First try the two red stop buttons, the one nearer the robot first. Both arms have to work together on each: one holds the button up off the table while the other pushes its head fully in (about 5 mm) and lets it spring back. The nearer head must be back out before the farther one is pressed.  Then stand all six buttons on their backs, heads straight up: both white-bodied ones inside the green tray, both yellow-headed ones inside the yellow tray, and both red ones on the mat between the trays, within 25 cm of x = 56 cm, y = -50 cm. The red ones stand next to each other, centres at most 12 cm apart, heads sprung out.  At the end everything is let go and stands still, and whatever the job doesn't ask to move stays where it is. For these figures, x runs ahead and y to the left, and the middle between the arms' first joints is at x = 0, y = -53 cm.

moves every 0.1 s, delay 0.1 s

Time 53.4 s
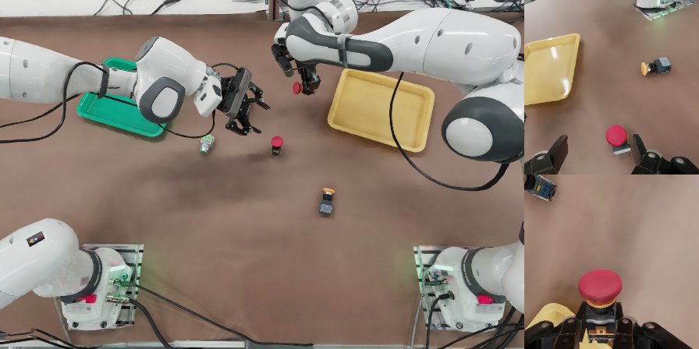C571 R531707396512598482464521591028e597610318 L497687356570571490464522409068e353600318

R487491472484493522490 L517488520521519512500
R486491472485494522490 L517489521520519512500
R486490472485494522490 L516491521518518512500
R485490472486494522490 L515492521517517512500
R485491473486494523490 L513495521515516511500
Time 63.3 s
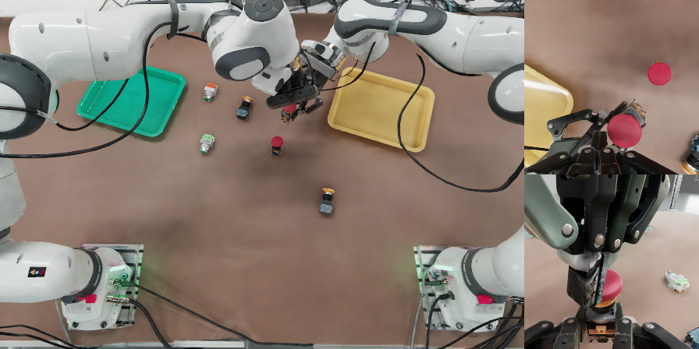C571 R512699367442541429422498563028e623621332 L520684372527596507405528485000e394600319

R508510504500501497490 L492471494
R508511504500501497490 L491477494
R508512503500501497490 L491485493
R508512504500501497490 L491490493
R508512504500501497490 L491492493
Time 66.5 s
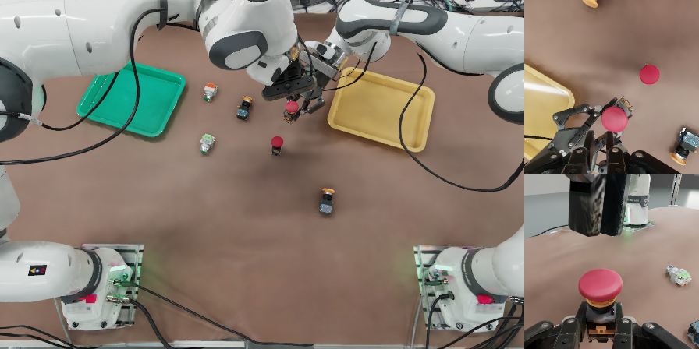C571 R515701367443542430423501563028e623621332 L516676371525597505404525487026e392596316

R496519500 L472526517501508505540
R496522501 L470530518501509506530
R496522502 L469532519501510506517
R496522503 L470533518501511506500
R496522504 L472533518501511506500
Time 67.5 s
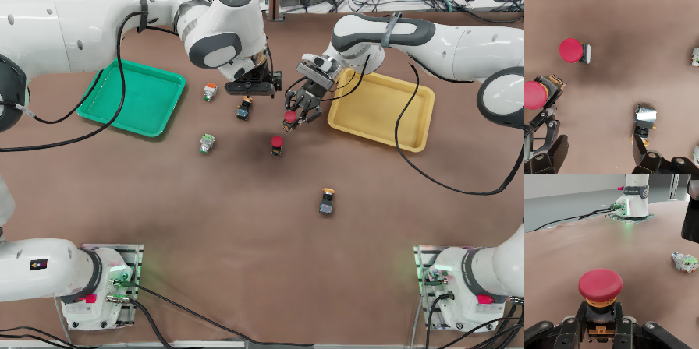C571 R514713365442541429424504565028e622626333 L491694381511599502401510510069e385598319

R496521506503499502490 L486527515501508504500
R496519506503499502490 L487526515500508504500
R496515506503499502490 L489524514500507503500
R496511506503499502490 L491523514501506503500
R497509506504499502490 L493522515501506502500
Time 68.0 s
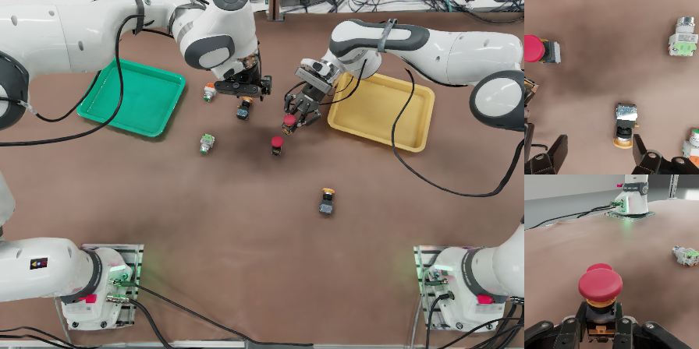C571 R514717365442540429424504565028e621629333 L483700384506600500402506519069e383600321

R497507506504499502490 L494521514501506502500
R498507506504498502490 L495521513501505502500
R498506505504498502490 L496521513501505502500
R498506505504498502490 L497522512501504502500
R498506505503498502490 L497522512501504502500
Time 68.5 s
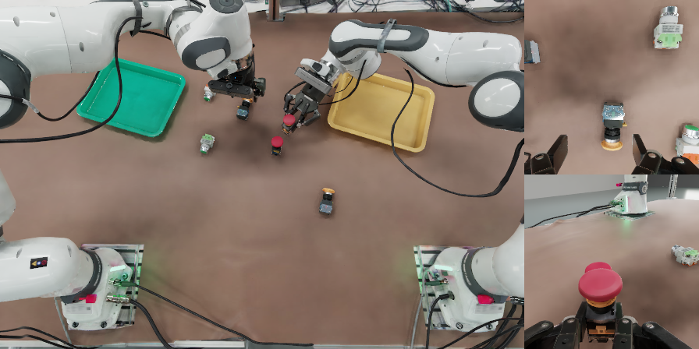C571 R514717366442541430424504565028e621630333 L479704386503600500403503523069e382601322

R498506505503498502490 L498523512500504502500
R498507505503498502490 L499524511500504501500
R498507504503498502490 L501524511501504501500
R499507504503498502490 L503524512501503501500
R499507504503498502490 L505521511
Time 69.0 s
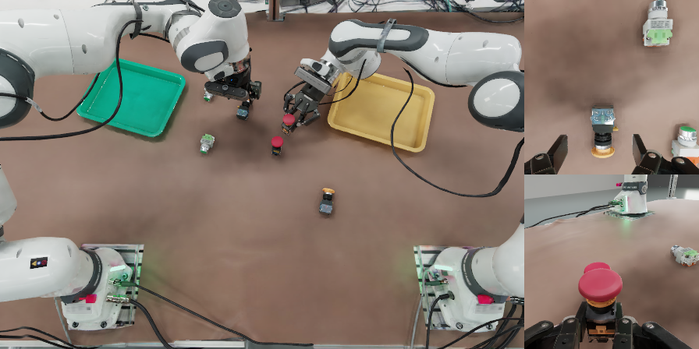C571 R513717366442541430424504565028e621630333 L475709387501600499404501527069e382603323

R499507504503498502490 L507520511
R499507504503499502490 L509520511
R499507504503499502490 L510520511
R498506504502499502490 L511519511
R498505504 L511520511
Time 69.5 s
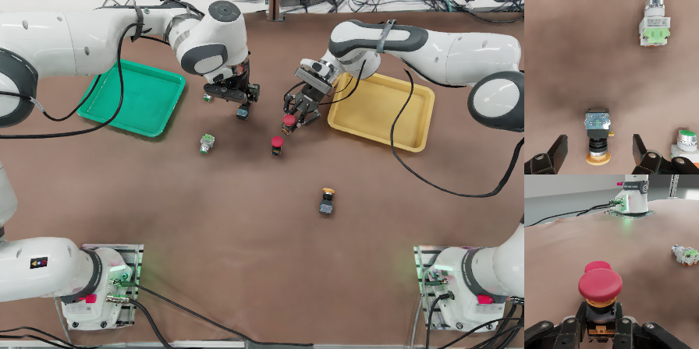C571 R514717366442541430424503565028e621630333 L474712387500600498404500527069e381604323

R498504504 L512520511
R498504504 L512518511
R498503503 L513516510
R498503503 L513514510502502499500
R498503503 L513513510503502499500
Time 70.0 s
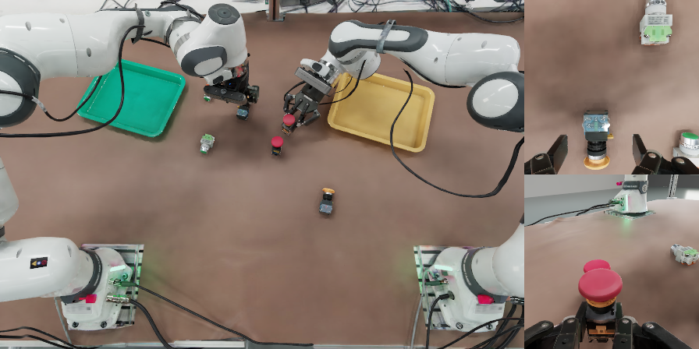C571 R513718366442541430424503565028e621630333 L474714387500600498404501527069e381605324

R499503502 L513513510503502499500
R499503502 L512513510
R499503502 L512513509
R499503502 L512513509
R499503502 L512513509
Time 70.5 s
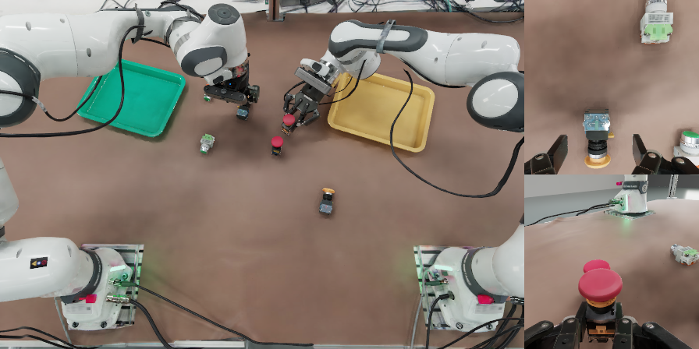C571 R514718366442541430424502565028e620631333 L474714388501600498404501527069e381605324

R498503502 L512513509
R498502502 L512513509
R498501501 L512513509
L511513508
R499498500 L509510506
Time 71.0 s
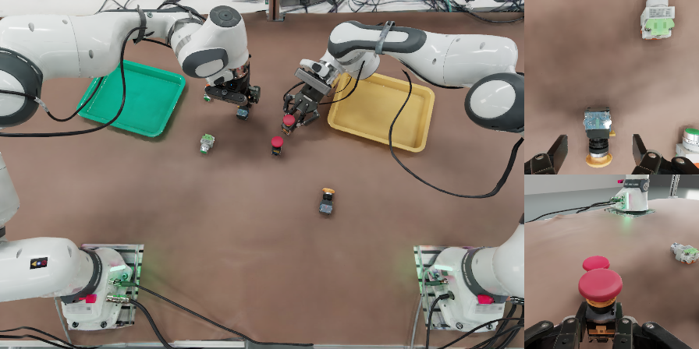C571 R513719367442542430423501564028e620631334 L476716389501600500404501529069e382607325

R499498500 L506505505
R499498500 L503501505
R499498500 L501498504
R499498500 L500497504
R499498500 L500498503
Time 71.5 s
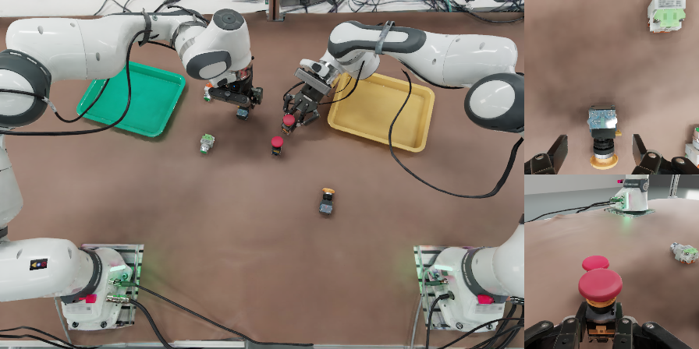C571 R513719367442542430423501564028e620632334 L477718389501600500404501529069e383609326

R499498499 L500498503
L500498502
L500498502
L500498502
L500498502
L500498502
R501502500 L500501502
R501504500 L500505500500498501500
R501508500 L500510499
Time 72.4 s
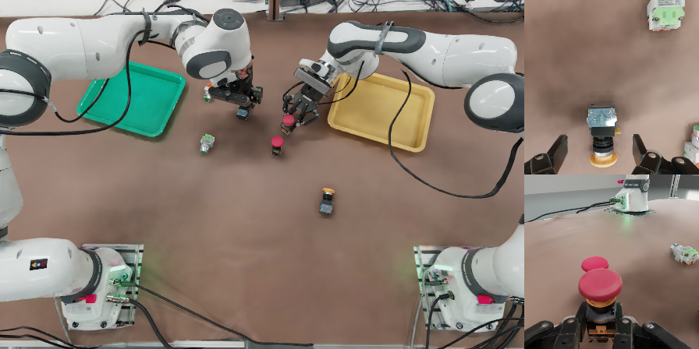C571 R513719367442542430423501564028e620632334 L477718390501600500404501529069e383609326

R500511500 L500514498
R500513500 L500516498500498501500
R500515501 L501517498
R499514501 L501517498
R499512501 L501516498
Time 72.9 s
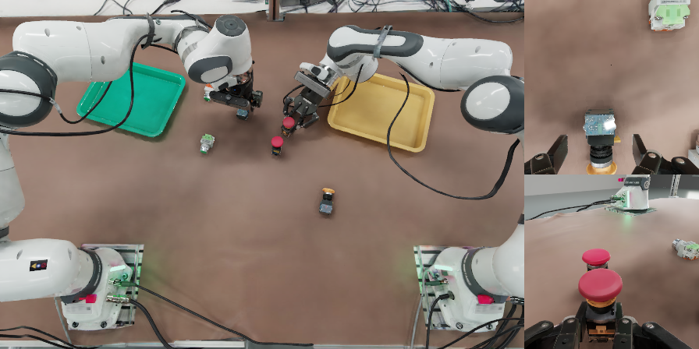C571 R513723366442541430423501564028e620635334 L476722389500600500404500529069e384611326

R498509502 L501512499
R499506502 L501510499
R499505502 L500509499
R499504501 L500509499
R500504501 L500508499
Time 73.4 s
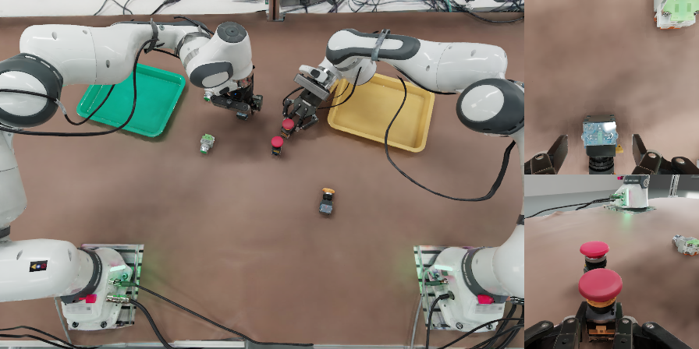C571 R513725367441541430423501564028e619637334 L476726388500600500404500529069e384613327

R500503501 L501508499
R500503501 L501509499
R500502501 L501507499
R500502500 L501505499
R500502500 L501503500
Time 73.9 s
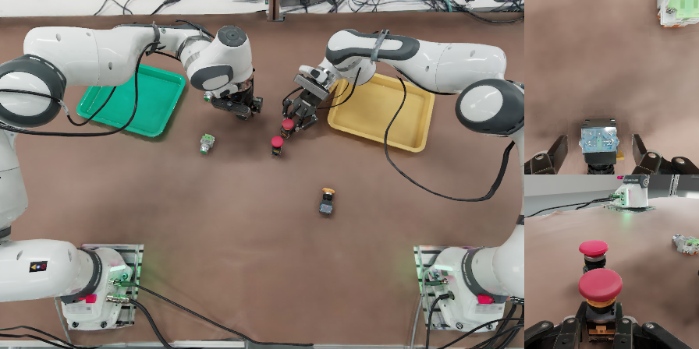C571 R513726367441541430423501564028e619638334 L476729388500600500404500529069e385614328

R501502500 L500501500
R501502500
R502502501
R502502501
R502502501
R501502500
R501502500
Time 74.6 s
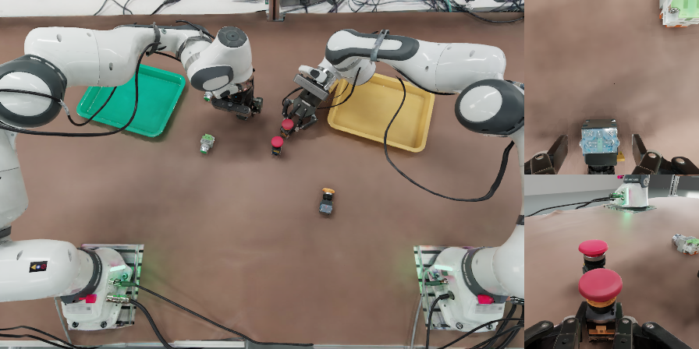C571 R513726367442541430423501564028e619638334 L476729388500600500404500528069e385614328

hold
hold
hold
R501501500501500499540 L500501499500500500460
R501500500501500499540 L500501499500500500460
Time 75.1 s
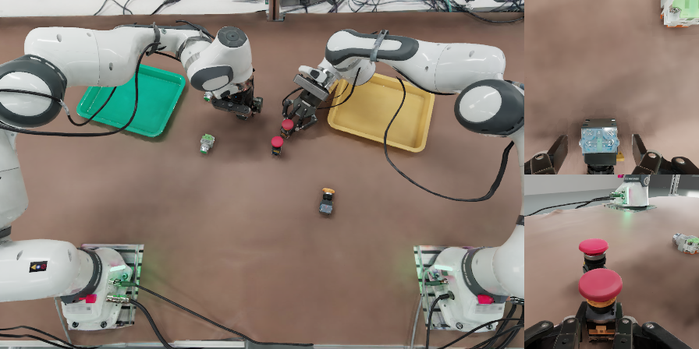C571 R513726367442541430423501564028e619638334 L476729388500600500404500528068e385614328

R500500500501500499540 L500501499500500500460
R500500500501500499531 L500500499500500500460
R501500500501500499519 L500500499500500501463
R501500500501500499506 L500500499500500500464
L500500499500500500464
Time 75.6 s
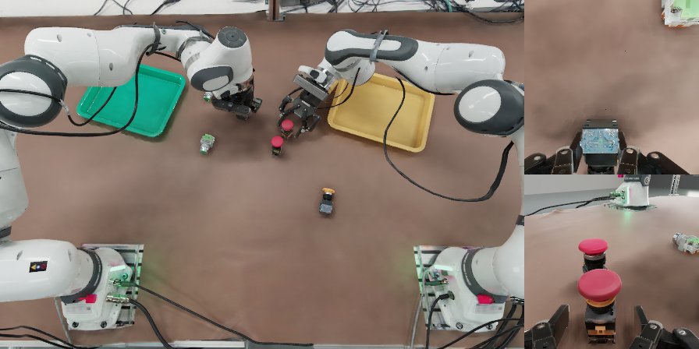C571 R513726367442541430423501564069e619637334 L477730388500600500404500527037e385614328

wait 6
R502491502 L500494499
R503484503 L500488499
R507474506 L500477499
R511467508 L499467499
R515460510 L498455499
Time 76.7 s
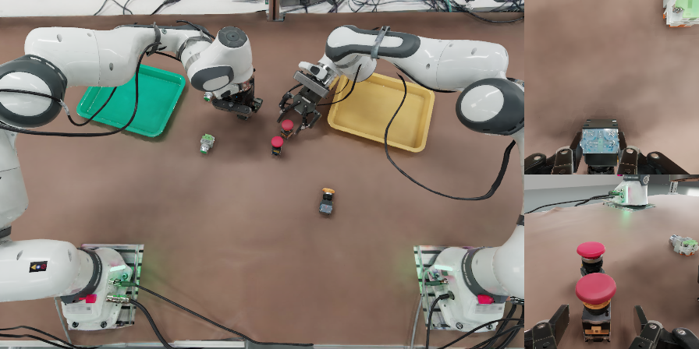C571 R513723369442544431423499564068e619635334 L478729388501600501404500528037e385613327

R519456511497500499500 L494447499
R520453511496501499500 L491443495
R519453510496501500500 L490442492498500502490
R520454503497500499500 L489444487498501502490
R521455495498499499500 L488447482497502502490
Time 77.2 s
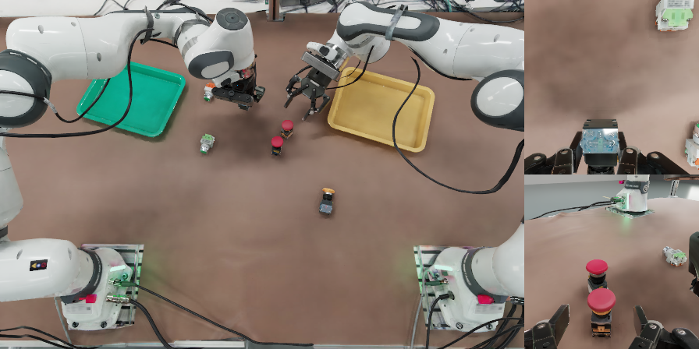C571 R520707376443546432422497563068e622626333 L480712390501600503403501526036e383606324

R522467479500496498500 L487453474497503502490
R523478464502494497500 L485459467497503502490
R524490452504492496500 L484469458497504502490
R524499447506491496500 L482477452497503503490
R524504446507491496500 L481485448498503503490
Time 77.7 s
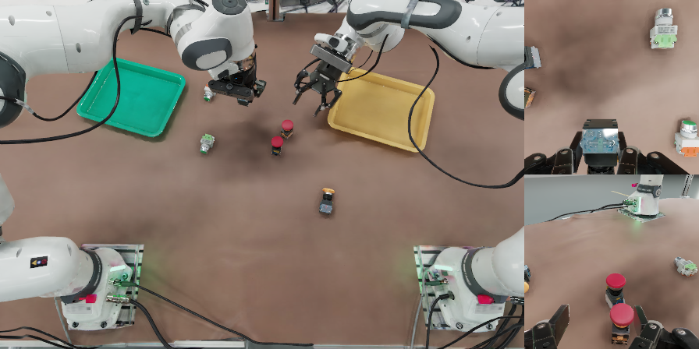C571 R525700370449550430418497558068e626615330 L480700383502600502404501528036e381599320

R524505446507491497500 L482490447498502503490
R524505447507491497500 L483493447
R524504448507491497500 L483494448499501502490
R523504450507491497500 L483494451
R523503451507491497500 L482493454
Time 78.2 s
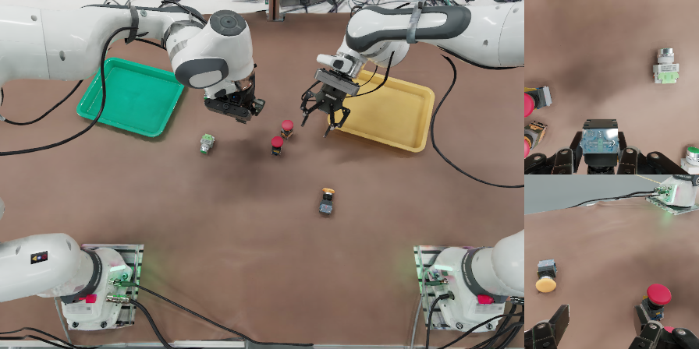C571 R533703351461559430411496546068e629600323 L479700365501600500405501531036e377591315

R521502455507492497500 L482493457500500502490
R520501458506492497500 L482493459
R518501462505493497500 L482495462500500502490
R517500465505493498500 L483498464
R515500469504494498500 L483503469
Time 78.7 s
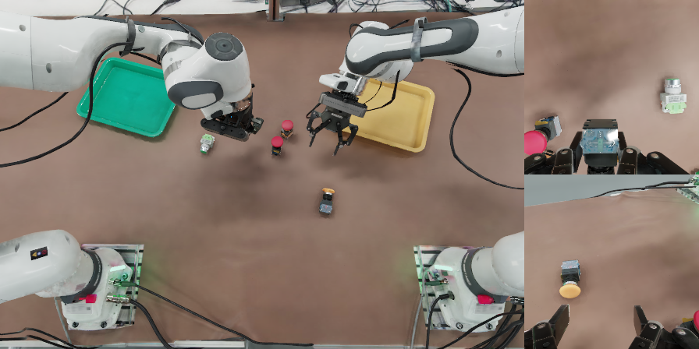C571 R539705337471565430407497536068e629591316 L478700351502600500405502533036e375586310

R514500471504494498500 L484507473501500502490
R513500474504494499500 L485511479
R512500475503495499500 L486512484
R511499477503495499500 L486514490
R511499479503496499500 L487514495502500503490
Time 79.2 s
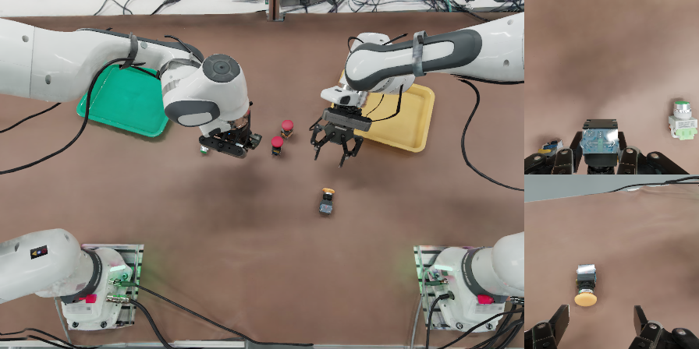C571 R542707329477569431405498530068e629586312 L477706342502600498406503533036e375585309

R510499481503496499500 L489514499503500503490
R509500481502496499500 L492513500503500503490
R509500482502496499500 L494513500503500502490
R508501482502496499500 L495513499503500502490
R507502483502496500500 L496513499
